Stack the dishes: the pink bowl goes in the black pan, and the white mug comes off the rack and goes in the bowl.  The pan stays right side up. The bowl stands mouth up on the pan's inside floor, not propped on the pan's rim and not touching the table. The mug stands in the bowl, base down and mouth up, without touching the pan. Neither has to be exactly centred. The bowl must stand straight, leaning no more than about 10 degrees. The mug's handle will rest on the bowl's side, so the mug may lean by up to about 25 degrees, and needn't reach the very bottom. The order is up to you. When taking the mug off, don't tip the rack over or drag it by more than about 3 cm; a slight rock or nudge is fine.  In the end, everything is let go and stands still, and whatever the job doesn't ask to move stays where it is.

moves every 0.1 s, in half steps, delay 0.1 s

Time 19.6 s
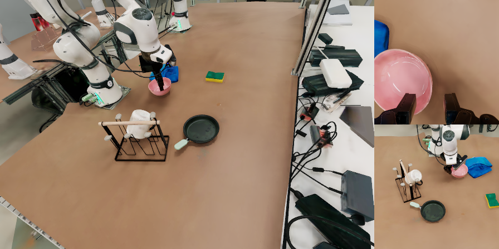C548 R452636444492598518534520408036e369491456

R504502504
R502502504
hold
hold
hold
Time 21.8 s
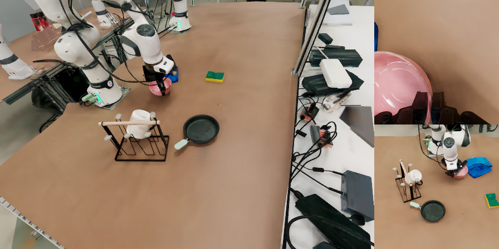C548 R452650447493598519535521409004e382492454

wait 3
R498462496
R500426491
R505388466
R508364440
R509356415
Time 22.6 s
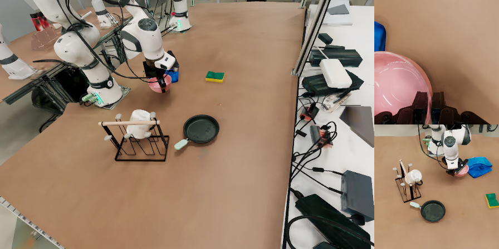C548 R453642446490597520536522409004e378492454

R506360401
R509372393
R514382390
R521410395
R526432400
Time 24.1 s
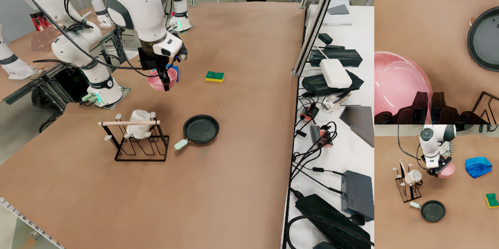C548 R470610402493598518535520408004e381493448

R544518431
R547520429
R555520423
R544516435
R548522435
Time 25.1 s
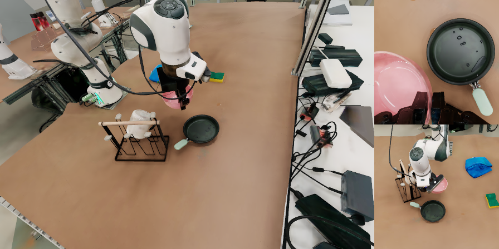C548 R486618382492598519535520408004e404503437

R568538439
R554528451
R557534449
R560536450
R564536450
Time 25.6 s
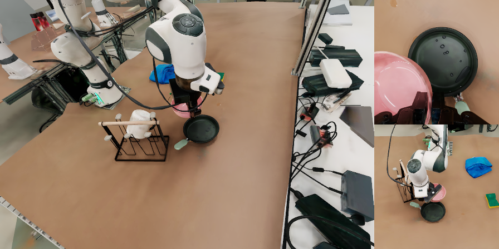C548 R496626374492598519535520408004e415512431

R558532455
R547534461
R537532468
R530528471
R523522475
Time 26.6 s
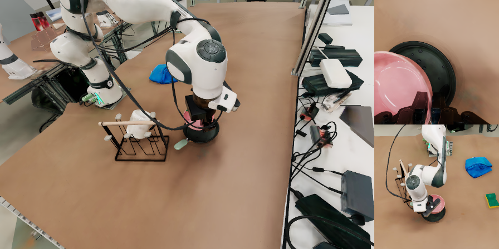C548 R506638367491598519535521409004e425525425

R512506485
R511502486
R507498487
R505494488
R504492489
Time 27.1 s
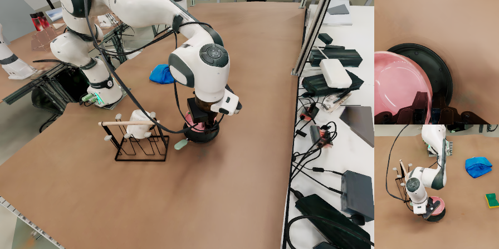C548 R507640366491598519535521409004e426527424

R504490489
R503492492
R502496495
hold
hold
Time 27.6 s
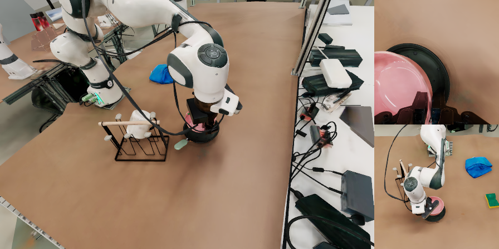C548 R507638365492598520536521409004e426527423

hold
hold
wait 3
R496516497
R496528497
R496538496
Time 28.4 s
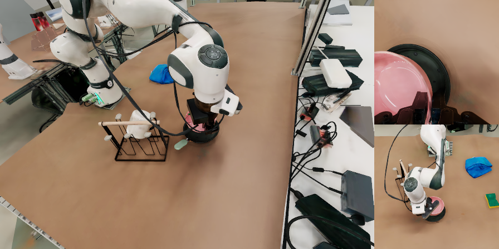C548 R507639365492598520536521409004e426528423

R496540496
R499536494
R501530493
R502526495
R502522495
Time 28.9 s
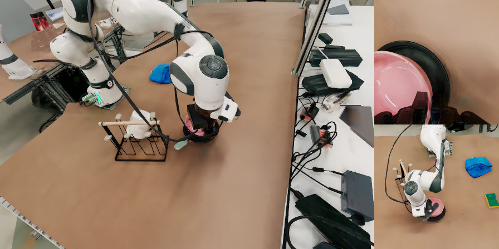C548 R506645365491597521536522409004e427530422

R503516496
R503514496
R503514496
R503512496
R503512496
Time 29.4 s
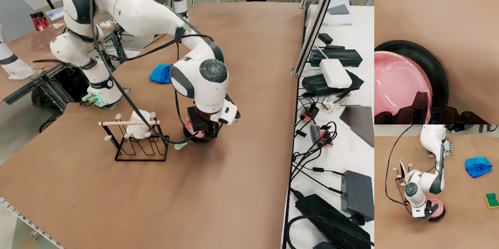C548 R506648365491597520536522409004e428531422

R503508496
R503506496
R504504498
R504504498
R502504499
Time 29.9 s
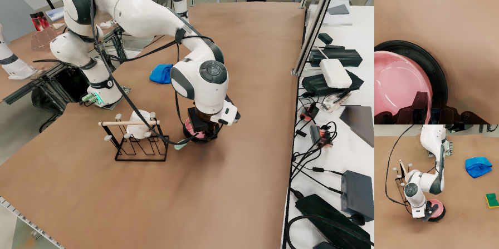C548 R507649365491598520536522409004e428532422

R498504501
R496502502
R496502502
R496502502
R496500502
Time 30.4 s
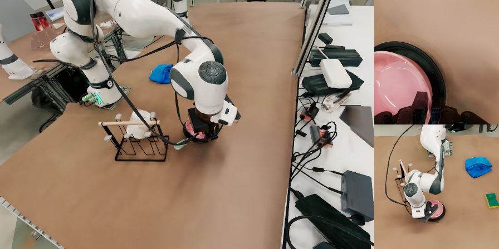C548 R507649365492598520536521409004e428532421

R496500502
R496500502
R496500502
R496500502
R496500502
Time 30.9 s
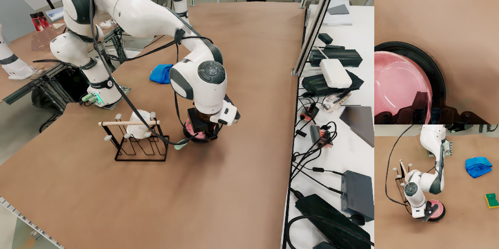C548 R507649365493598519536521409004e428531422

hold
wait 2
R498500501501500502525
R498500501501500502525
R498500501501500502523
R500498500500500500516
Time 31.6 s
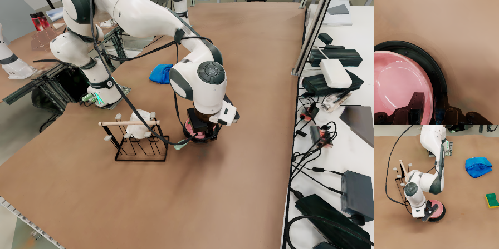C548 R506649365493598520536521409016e428531422

R502496499500500500509
R504496498
R504496498
R504496498
R504496498
R504496498
R502496499
hold
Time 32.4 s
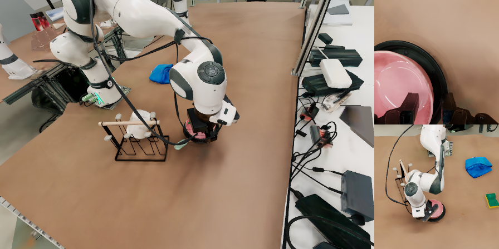C548 R506649365493598520536521409029e428531422

hold
R497460495499500503507
R496422491497500504507
R478382496490496512506
R458358501484494517500
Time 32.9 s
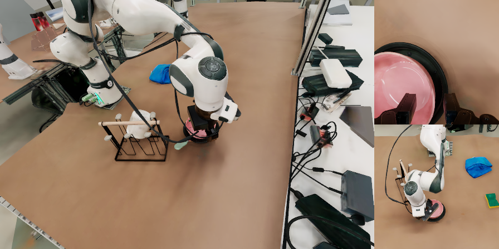C548 R507644365492598520537521409036e427529423

R435354517477492525500
R418360532471490530500
R406400545468490534500
R398436551469488536500
R410470543474492529500
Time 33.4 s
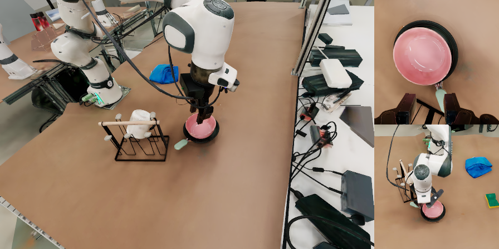C548 R497618367476597504542514410036e420517431

R406498541472492530500
R402514536471490530500
R415518532475492526500
R415520536472490525500
R413520537471488526500
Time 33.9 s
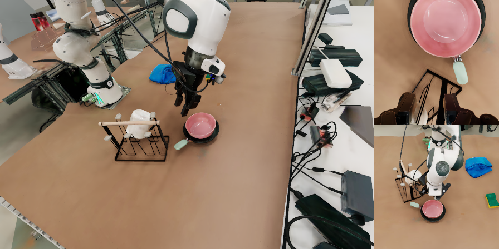C548 R482616374458590487546510412036e416509440

R425516529474490520500
R425514533474490520500
R428510530474490520500
R429508527474490520500
R446504521480492514500
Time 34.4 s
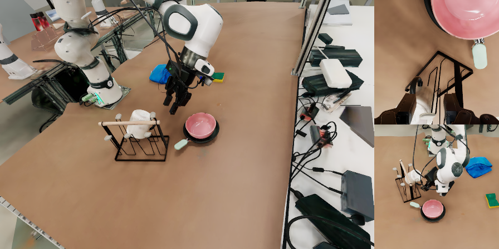C548 R470619380445579471552505415036e413506446

R451500518483494511500
R456498515485494510500
R457496513485496510500
R460496514487496509500
R466496513486496507500
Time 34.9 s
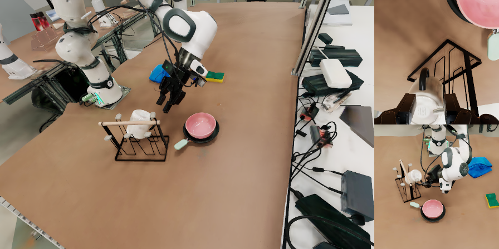C548 R462620383440570462556503417036e411504449

R471498513487496506500
R472498512487496506500
R472498512489496505500
R474496511489498505500
R479496508492498502500
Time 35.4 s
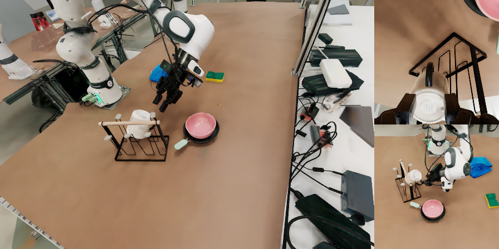C548 R458620385438566457558502418036e411504450

R485496505494498501500
R490496503
R493496504
R493498504
R493498504
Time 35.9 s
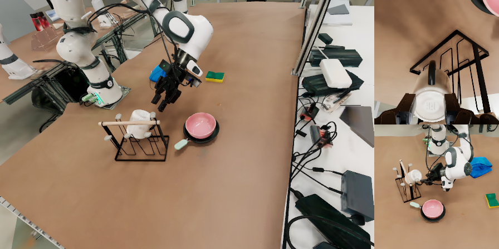C548 R457620385438565457558501419036e410503450

R493498504
R495498503
hold
hold
hold
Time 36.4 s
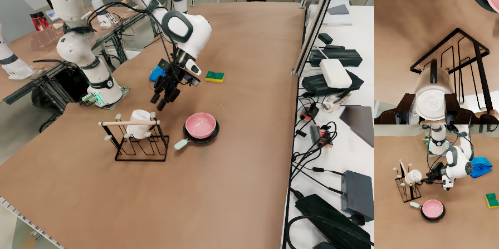C548 R456619386438564455558500419036e409503451

R503502496
R504504498
R504504498
R504504500
R504504500
R504504500
R504504498
R502504499
hold
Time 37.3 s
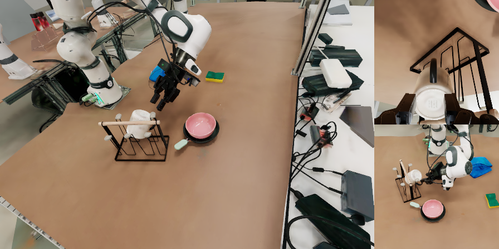C548 R456619386438564455558499419036e409503451

hold
R497530495
R494560492
R487584488502502499500
R484598486
R472588476
R461574468
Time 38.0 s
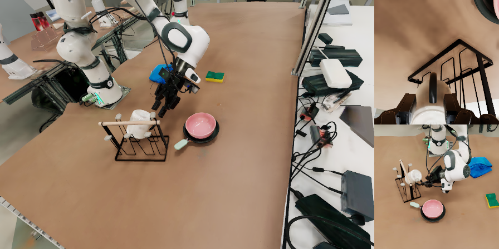C548 R454632384439565455559500419036e413505450

R461554466
R465538471
R476524479
R485516488
R492508493499502498464
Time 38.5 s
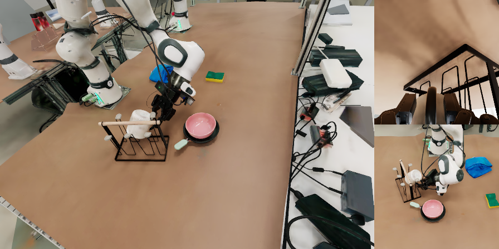C548 R449640380438565456558500419036e416508448

R496506496499500498464
R497504495499500498466
R497502495500502500474
R498502496500502500481
R496502497500502500487
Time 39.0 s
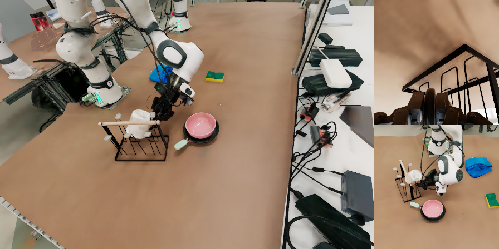C548 R448640380439565455559500419014e416508448

R496502497500502500487
R496502497500502500487
hold
hold
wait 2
R498478510498494487490
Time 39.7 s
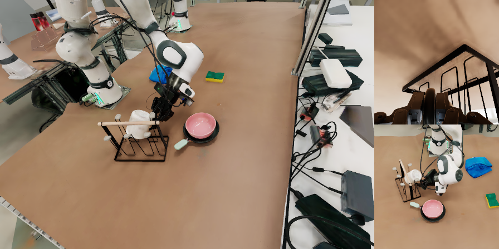C548 R448640379438565456558500419014e414507448

R496454518498488474490
R499430530496484466490
R498408541499482462490
R500396549501486466490
R503394555502488472490
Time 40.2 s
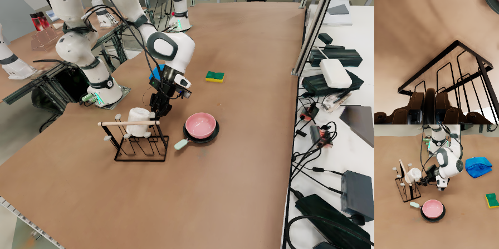C548 R450633381453573450563488423014e403500449

R505396554503492483490
R506400551502494490490
R502392548
R499384547503498501490
R514396560516494496490
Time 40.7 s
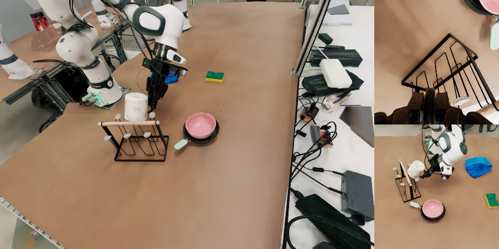C548 R452616388461576449563482424014e384493451

R532408571530490489490
R549428579540486482490
R555442582546484481490
R562454583547482478490
R568464582551480477490
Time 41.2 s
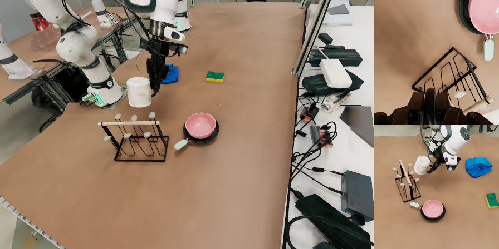C548 R459604400472589464565490425014e373492451

R575472578550480475490
R578476575550478475490
R580482570550478475490
R583486568552478474490
R587492561551478472490
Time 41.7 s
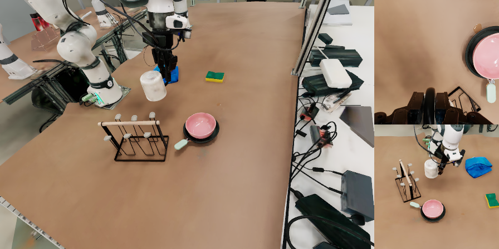C548 R470603411488599488570500429014e371491450

R593498556549478473490
R598506552546478472490
R602512547546478472490
R606514545546478472490
R608516542546478472490
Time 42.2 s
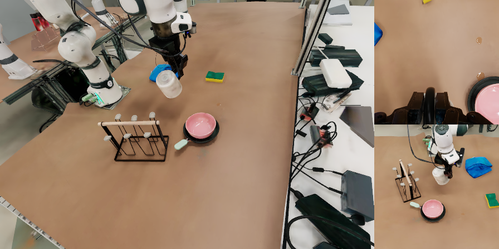C548 R483604421504598519577509437014e377492448

R609514539546478470490
R610514541544478471490
R608512542546478470490
R609510539546478470490
R608510533547478469490
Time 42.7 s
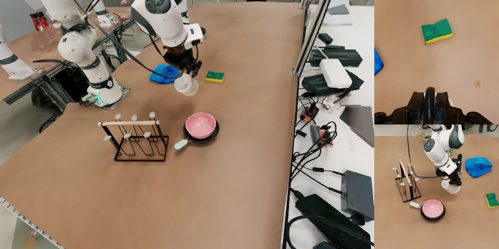C548 R499610428517586547584513447014e394496448

R610508527546478468490
R610508523545478469490
R604506519539480471490
R594502518534482474490
R572492513523486479490
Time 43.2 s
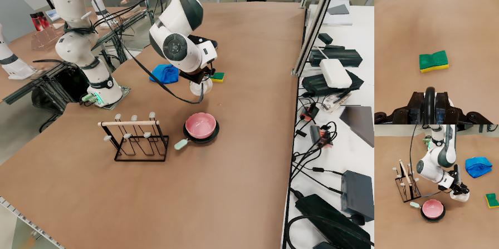C548 R514615432524566571590513458014e414507444

R563484513521486480490
R556478514520488481490
R554474513519490479490
R550476511518490482490
R546478511516490483490
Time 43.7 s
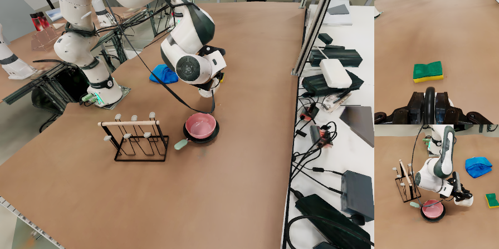C548 R521617433525558578592512462014e422515439

R544478511516490483490
R544478511516492483490
R542476512516492483490
R536474513512492485490
R530472512509492487490
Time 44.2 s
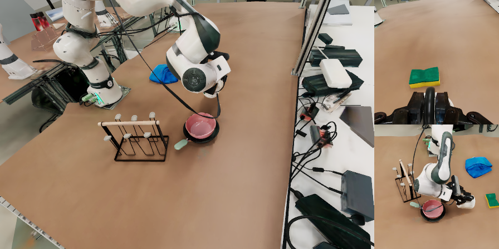C548 R524619433525552582593511465014e426520437

R526470512507494487490
R524468512507494487490
R522468513507494487490
R520468512507494487490
R516476510504496491490
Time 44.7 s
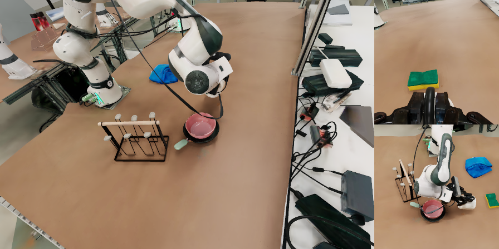C548 R526617434525550583594510466014e427521436

R512486505504498494490
R505494502
hold
hold
hold
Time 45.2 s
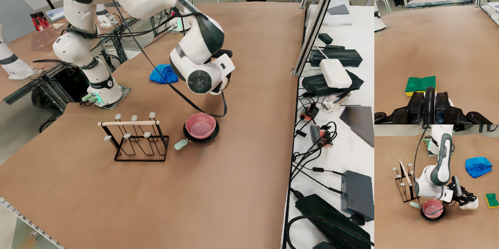C548 R528615434525548584594507468014e428522435

hold
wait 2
R527506504512496492490
R555512506526492485490
R577532502537488479490
R587556494540486478490
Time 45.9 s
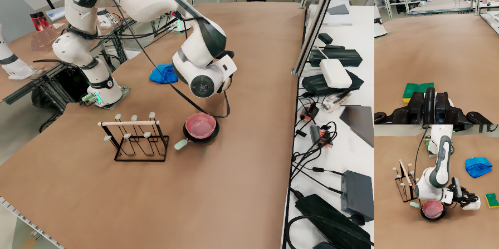C548 R533614436526537589595504470014e430529432

R570560492530488485490
R550572493521490489490
R534570496512490492490
R525558501506492495490
R519548502503494496490
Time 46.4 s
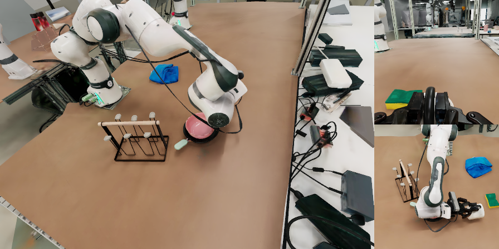C548 R541625435525521594597501474014e437550422

R513542503
R508528503
R506520504
R504516504
R504512504
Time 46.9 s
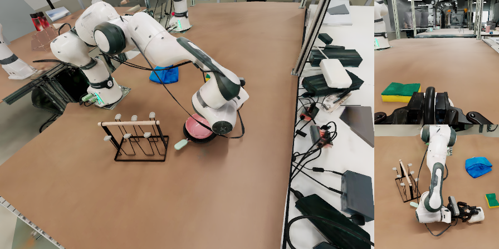C548 R543631435524520595597500475014e438558420

R503512505
R502510504
R502512504
R502512504498498501523
R502512504498498501523
